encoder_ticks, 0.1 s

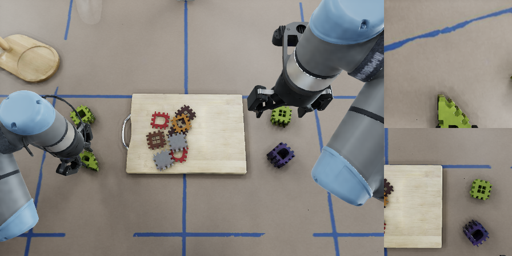R joints 42 -58 116 -112 117 58, 441 -209 236, 0 0 -100, -1 -100 0, 87. L joints -32 -109 -101 -101 -111 -139, 402 265 39, 0 0 -100, 95 -31 0, 40. Camera 195 -17 815, 35 -1 -94, -1 -100 1
2527,1393,3363,772,3374,2704,87,1680,806,899,894,782,471,40

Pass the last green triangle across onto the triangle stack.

2527,1393,3363,772,3374,2704,86,1682,807,909,884,782,471,21
